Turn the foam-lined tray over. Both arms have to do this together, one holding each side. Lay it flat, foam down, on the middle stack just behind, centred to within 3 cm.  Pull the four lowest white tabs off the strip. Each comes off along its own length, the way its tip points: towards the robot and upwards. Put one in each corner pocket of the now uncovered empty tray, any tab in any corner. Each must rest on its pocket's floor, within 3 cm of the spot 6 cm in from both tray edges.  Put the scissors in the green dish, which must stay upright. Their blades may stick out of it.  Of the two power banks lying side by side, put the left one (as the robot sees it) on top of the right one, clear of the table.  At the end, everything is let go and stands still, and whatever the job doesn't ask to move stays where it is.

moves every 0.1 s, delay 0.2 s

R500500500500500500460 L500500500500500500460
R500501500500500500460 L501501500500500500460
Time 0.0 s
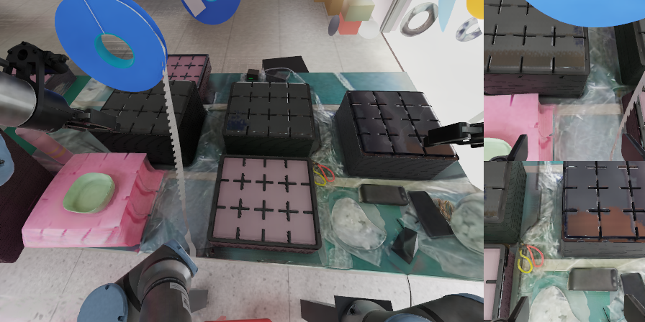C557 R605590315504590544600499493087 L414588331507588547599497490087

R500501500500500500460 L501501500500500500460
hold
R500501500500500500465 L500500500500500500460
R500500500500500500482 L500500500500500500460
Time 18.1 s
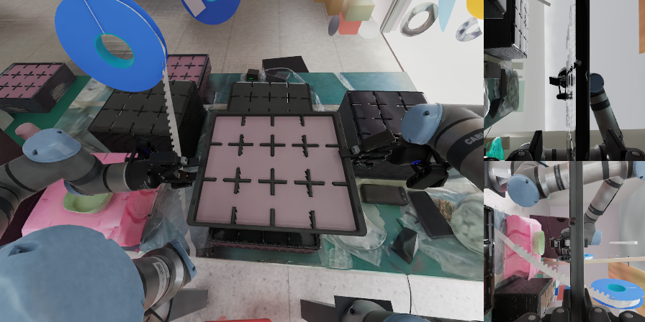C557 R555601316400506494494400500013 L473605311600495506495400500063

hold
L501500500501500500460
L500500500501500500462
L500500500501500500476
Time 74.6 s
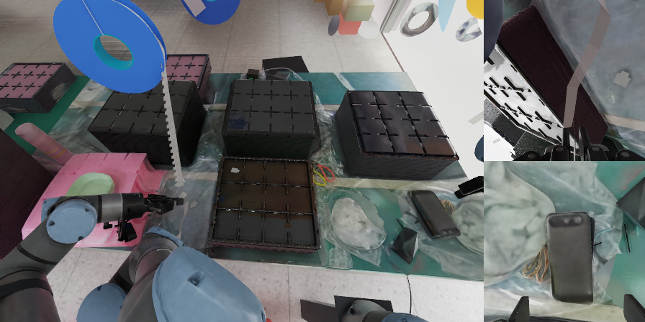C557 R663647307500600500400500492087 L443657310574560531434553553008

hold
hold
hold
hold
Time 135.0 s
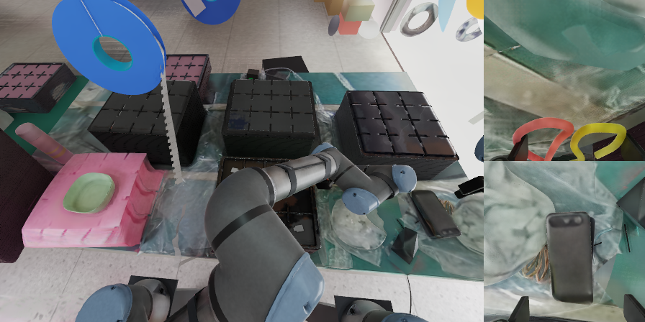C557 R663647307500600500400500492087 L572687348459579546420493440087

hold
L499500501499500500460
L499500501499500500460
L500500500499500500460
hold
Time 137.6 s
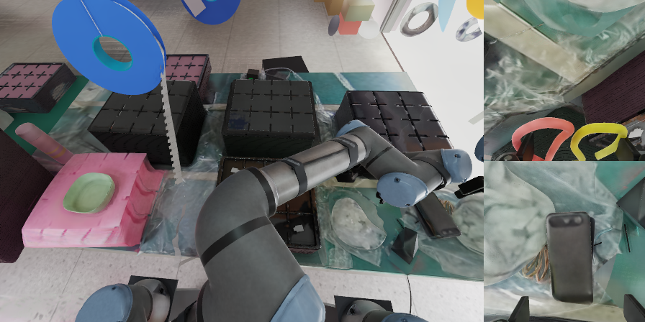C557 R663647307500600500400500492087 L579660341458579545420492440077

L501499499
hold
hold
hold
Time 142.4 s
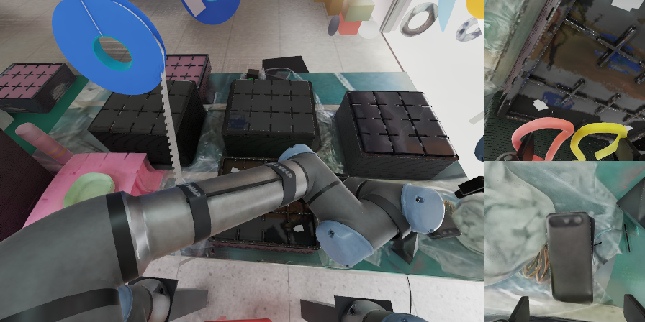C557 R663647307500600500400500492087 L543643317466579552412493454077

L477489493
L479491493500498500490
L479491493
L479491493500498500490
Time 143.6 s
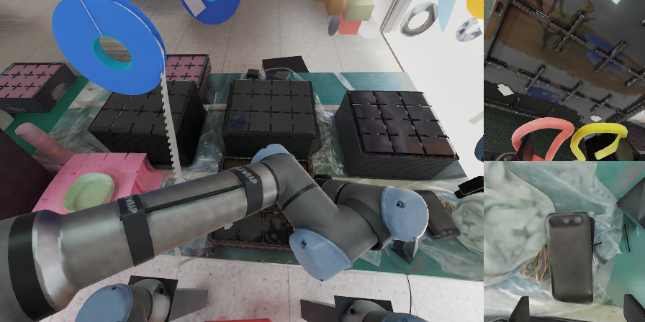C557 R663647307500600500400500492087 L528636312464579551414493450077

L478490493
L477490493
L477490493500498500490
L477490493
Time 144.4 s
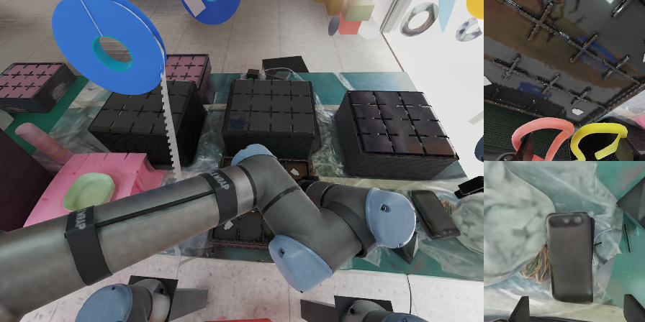C557 R663647307500600500400500492087 L518631308463579550415493448077

L478490493500498500490
L477490492
L477490492
L477490492500498500490
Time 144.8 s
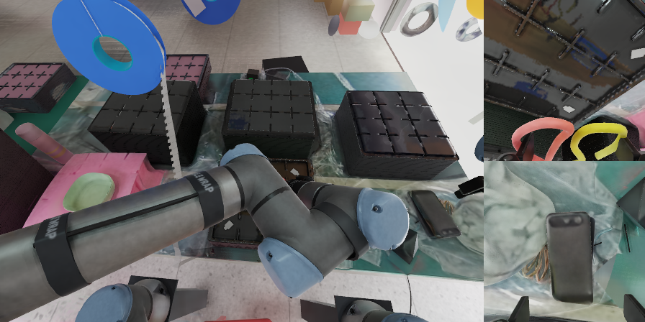C557 R663647307500600500400500492087 L514629306462579549416493447077

L477490492
L480491493
L479491493500498501490
L479491493
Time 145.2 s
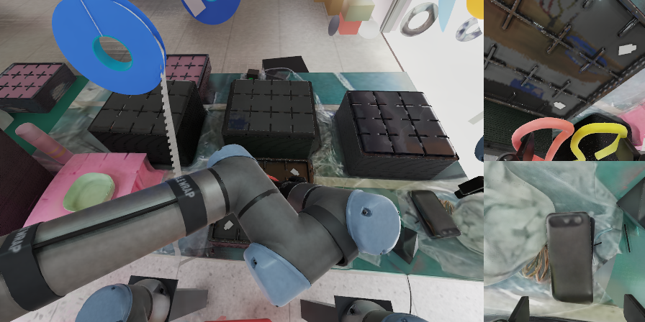C557 R663647307500600500400500492087 L508627304462579548416493445077

L478490493500498500490
L478490493
L477490493500498500490
L477490492
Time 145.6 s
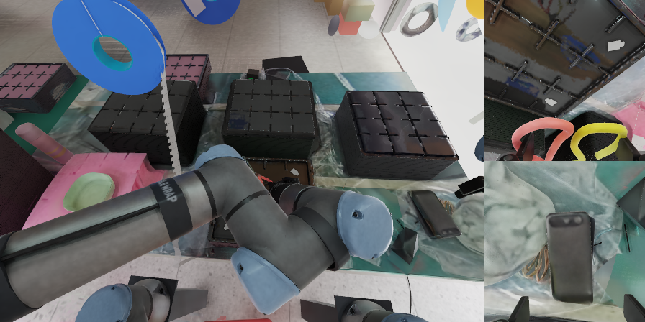C557 R663647307500600500400500492087 L504625303461579548417493445077

L478490492500498500490
L480491493
L481492493500498500490
L482493494
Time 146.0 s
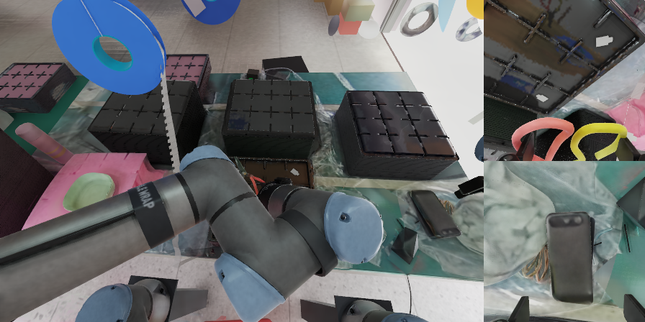C557 R663647307500600500400500492087 L499622301461579548418493443077

L483493494
L484494495500498501490
L485494495
L487495495
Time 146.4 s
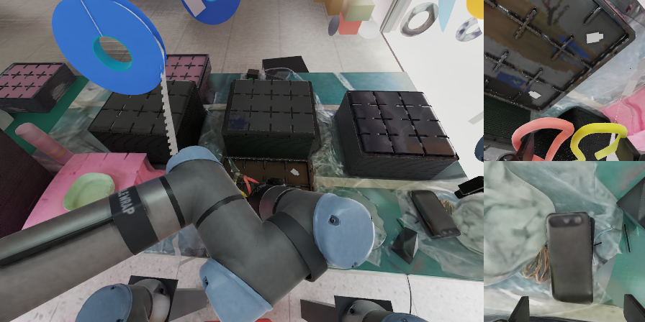C557 R663647307500600500400500492087 L495620300460579547419493442077

L488495496
L489496496
L490496497
L491496497
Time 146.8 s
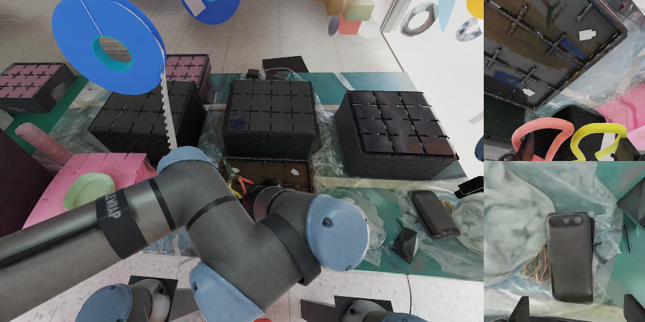C557 R663647307500600500400500492087 L493619298459578547419493442077

L491497497500499500490
L492497498
L493497498
L493498498
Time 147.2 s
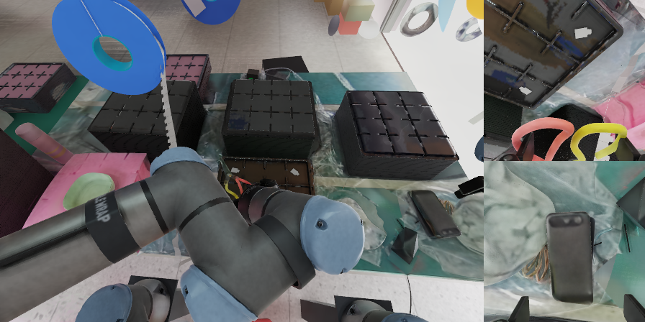C557 R663647307500600500400500492087 L490618298459578547419493441077

L494498498
L494498498
L494499498
L495499498
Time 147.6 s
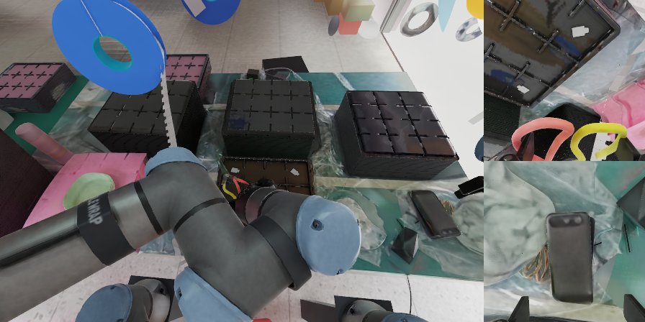C557 R663647307500600500400500492087 L489617297459578547420493441077

L495499498
L495499498
L495498498
L495498498
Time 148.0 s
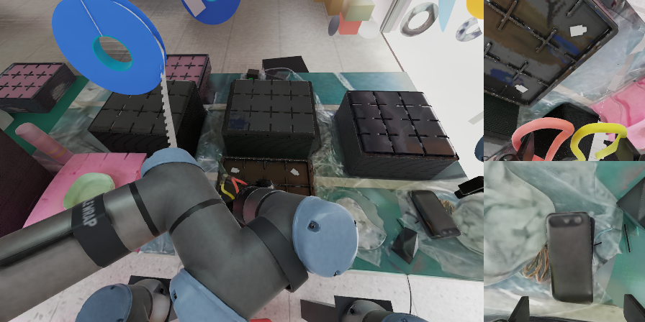C557 R663647307500600500400500492087 L488617297459578547420493441077

L495498498
L495499498499499500490
L495499499
L496500499
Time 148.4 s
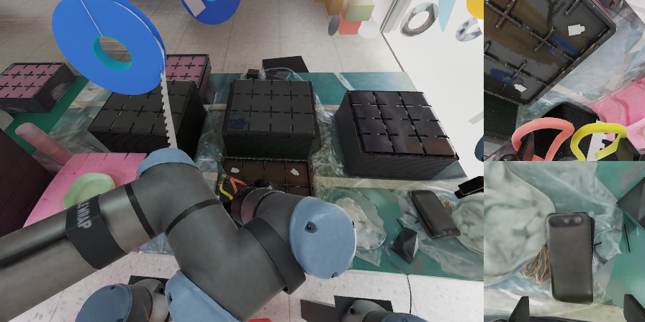C557 R663647307500600500400500492087 L488616297459578547420493441077

L497500499
L498500499
hold
hold
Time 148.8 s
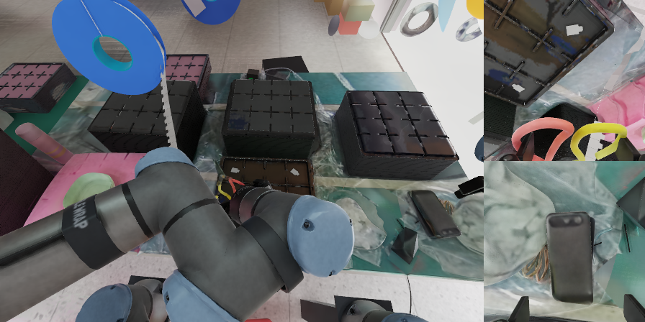C557 R663647307500600500400500492087 L487616296459579546420493440077

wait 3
L495500502
L481499506
L462497510498500499490
L439497513
L420499513497500498490
L405503509498500497490
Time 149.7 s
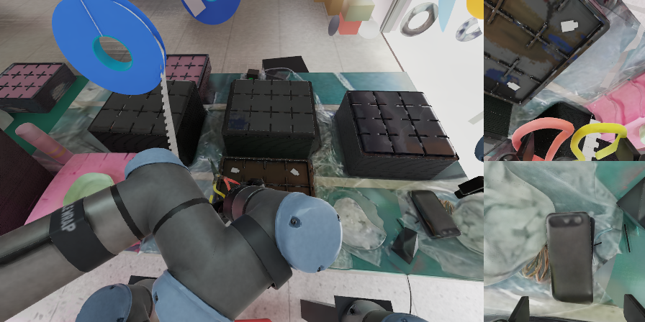C557 R663647307500600500400500492087 L480616298459579545420492440077

L398507504
L399512497501501499490
L406516492
L418519489503502502490
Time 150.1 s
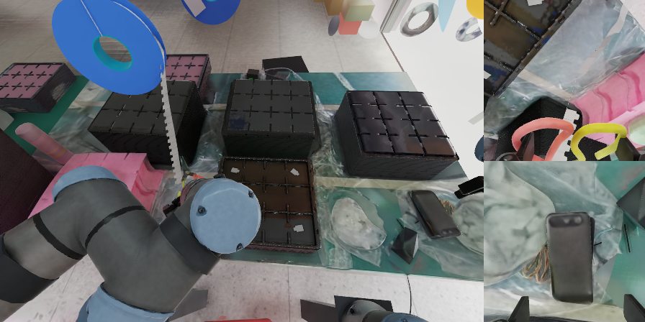C557 R663647307500600500400500492087 L461616300460581543420493440077

L433519488503502503490
L451516490503501503490
L469511493
L483506496
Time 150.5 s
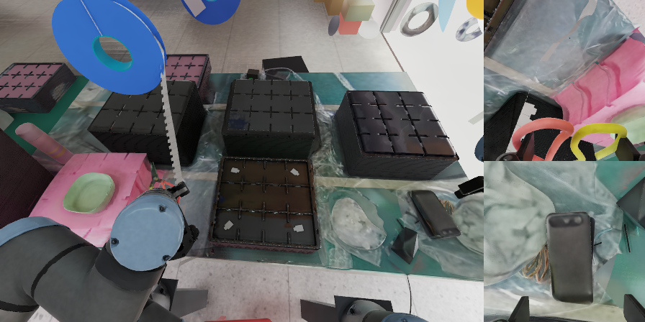C557 R663647307500600500400500492087 L438621297460580545420493441077

L492503498
L496501499
hold
hold
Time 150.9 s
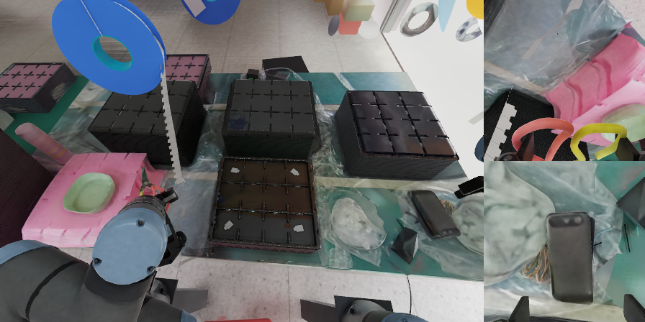C557 R663647307500600500400500492087 L434622296459579546420493441077

hold
hold
hold
hold
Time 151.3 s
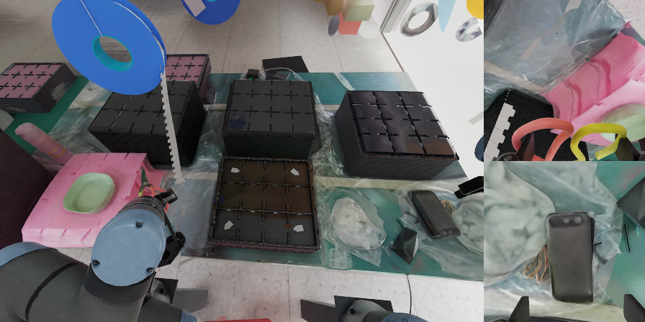C557 R663647307500600500400500492087 L434622295459579546420493441077

L500501502
L498504505498500499490
L494508510497499499490
L490514515495499498490
L484519522494499497490
L477524528493498496490
L470527534493499495490
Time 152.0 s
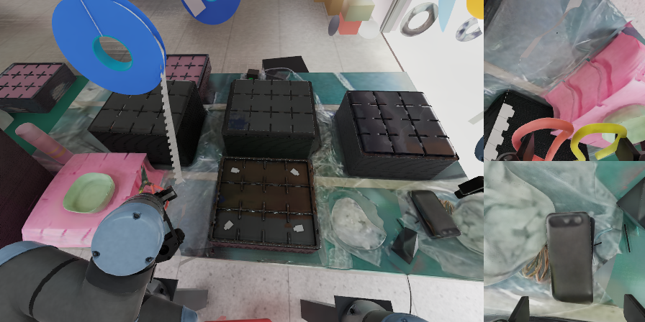C557 R663647307500600500400500492087 L432624298460580544420492441077

L462529538493499494490
L453530541494499494490
L444529542496500494490
L435528542498500494490
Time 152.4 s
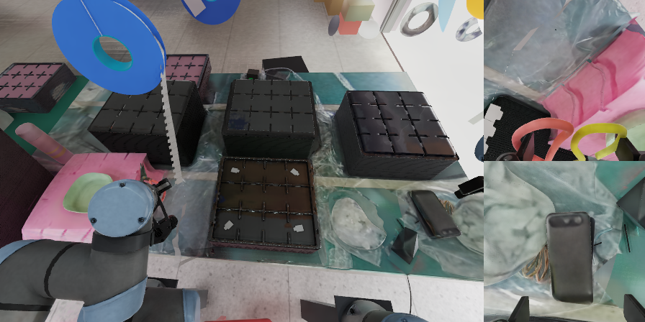C557 R663647307500600500400500492087 L426630305462584539420492440077

L426526539500501496490
L418523535502501497490
L412520529504501499490
L409516521505501501490
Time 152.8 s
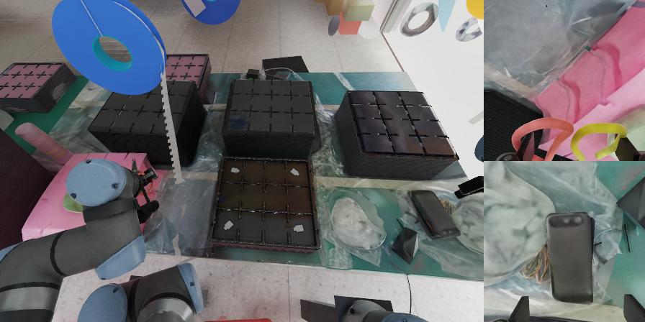C557 R663647307500600500400500492087 L409638316467587537420495440077

L408513514506501503490
L410510506506501505490
L415507500506501507490
L422505495506501508490
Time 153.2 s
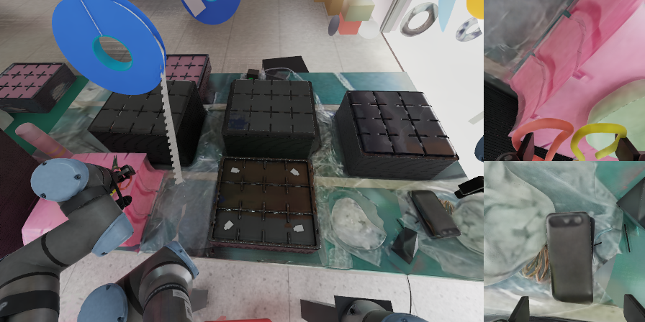C557 R663647307500600500400500492087 L390641321467585541419497441077

L433503492505501508490
L445502491504501507490
L460501492502501505490
L475501494501500503490
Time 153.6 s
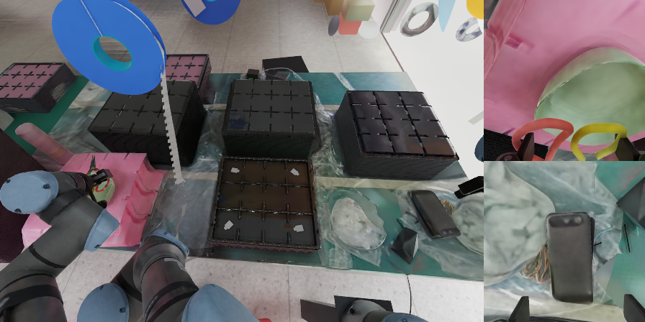C557 R663647307500600500400500492087 L371642320462581545419495441077

L486501496
L493501498
L497501499
hold
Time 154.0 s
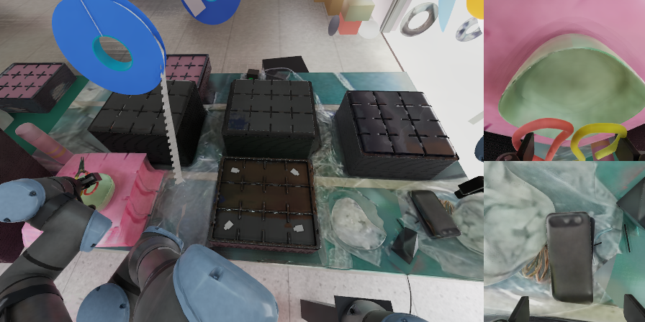C557 R663647307500600500400500492087 L363642319459579546419493442077

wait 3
L497505500
L494510499500499500490
L491514498500498500490
L492518498
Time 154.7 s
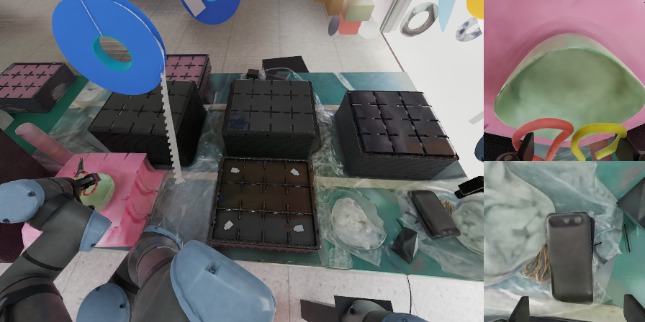C557 R663647307500600500400500492087 L362643318459579546419493441077

L495521499
L497523499
L499524500
L499524500
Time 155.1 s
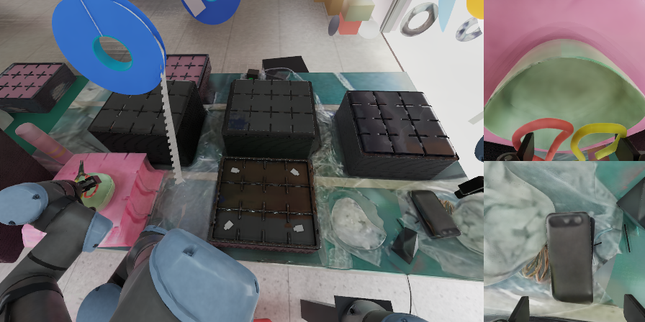C557 R663647307500600500400500492087 L361647318459579546420493440077

L500521500
L500518500
L500515500
L500510500500500500514
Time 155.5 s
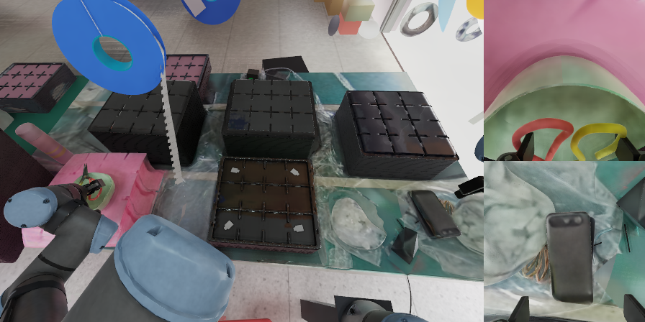C557 R663647307500600500400500492087 L360653318459579546420493440077

L500506500500500500510
L500503500500500500510
L500501500500500500510
L500501500500500500510
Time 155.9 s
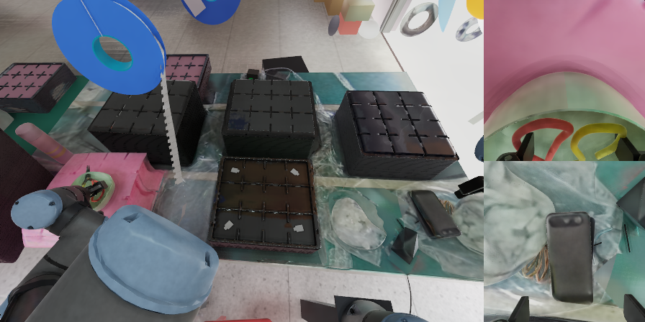C557 R663647307500600500400500492087 L360656318459579546420493440077

hold
hold
hold
hold
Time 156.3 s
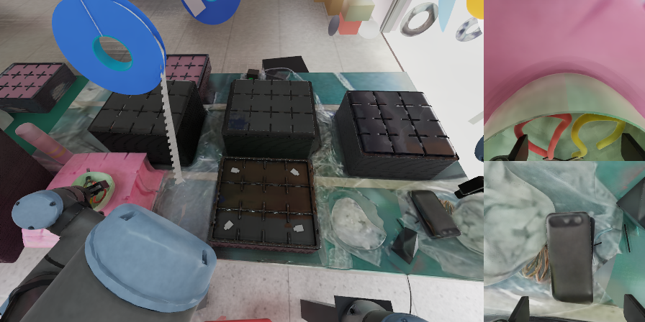C557 R663647307500600500400500492087 L360656318459579546420493440087

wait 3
L500490500
L500481500
L500461500
L500444500
L500431500
L500422500
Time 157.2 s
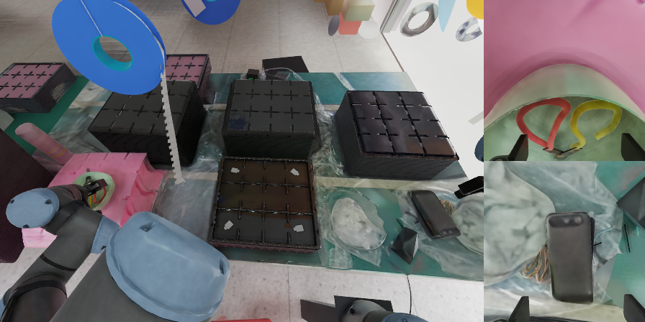C557 R663647307500600500400500492087 L360652318459579545420493440087

L501418499
L501416499
L502435499
L502455499
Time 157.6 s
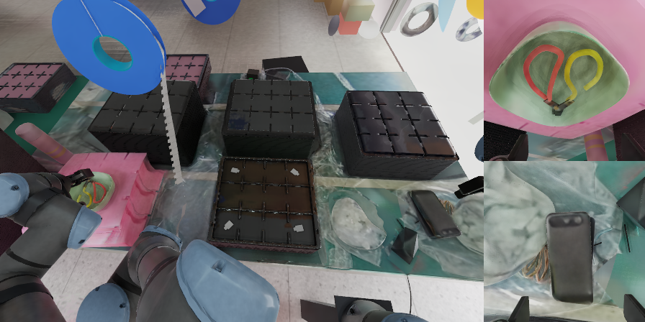C557 R663647307500600500400500492087 L360634318459579545420493440087

L501474500
L501487500
L500493500
L500497500
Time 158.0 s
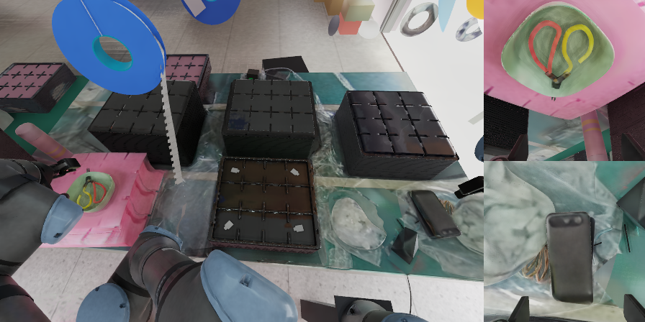C557 R663647307500600500400500492087 L360622318459579546420493440087

hold
hold
L500502500
L500502500
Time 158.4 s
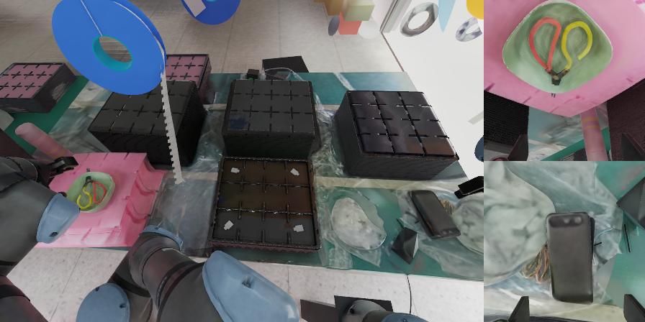C557 R663647307500600500400500492087 L360620318459579546420493440087

L500502500
L500502500
hold
hold
hold
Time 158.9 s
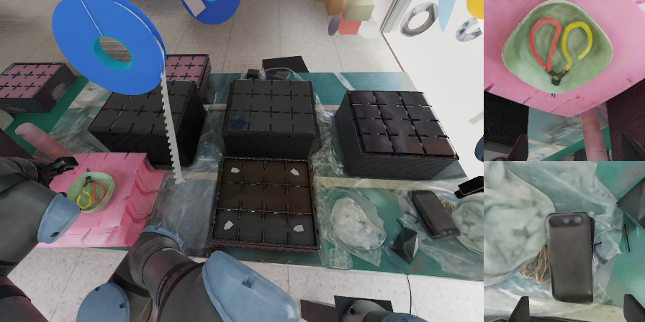C557 R663647307500600500400500492087 L360620318459579546420493440087

hold
hold
hold
hold
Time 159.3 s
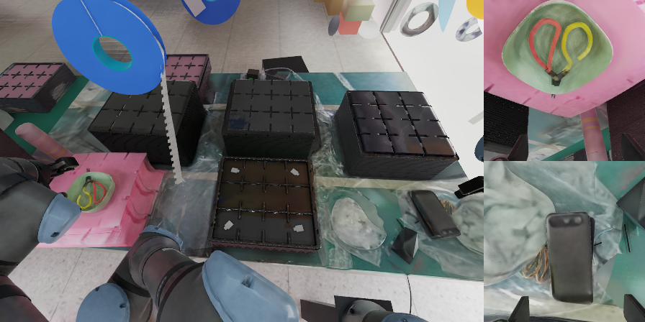C557 R663647307500600500400500492087 L360621318459579546420493440087

hold
hold
hold
hold
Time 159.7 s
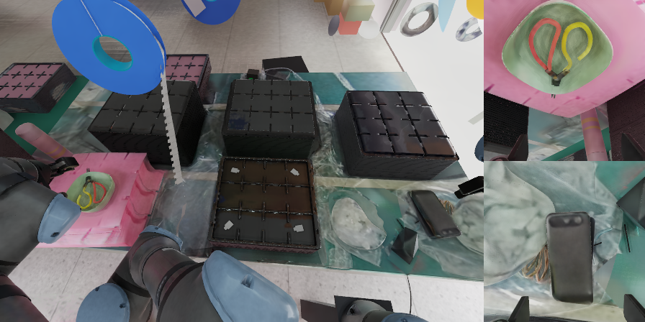C557 R663647307500600500400500492087 L360621318459579546420493440087

hold
hold
hold
hold
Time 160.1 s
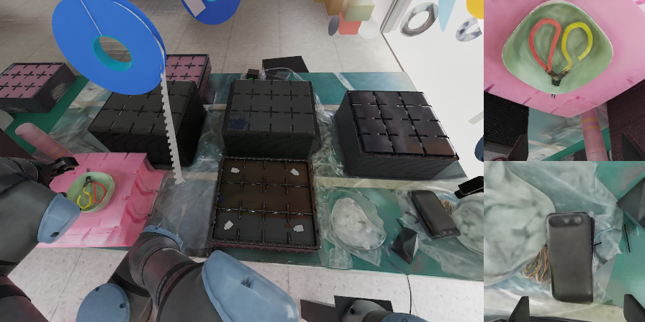C557 R663647307500600500400500492087 L360621318459579546420493440087

done
